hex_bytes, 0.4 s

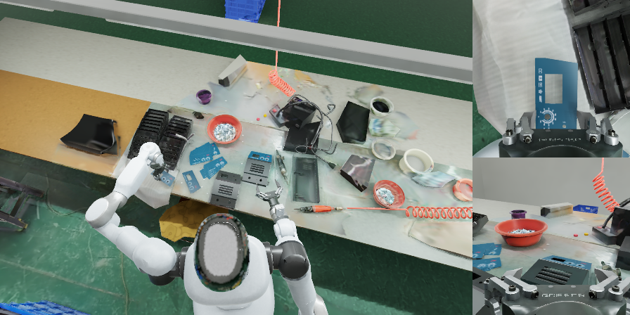R 155 1253 513, -21 27 94, 97 -2 23, 102. L -438 1345 585, -5 100 3, 53 0 85, 60. Camera 1408, 0 88 47, 100 1 0

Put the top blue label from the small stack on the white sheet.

8008008008008008000008FD7C88DF8078106F6749
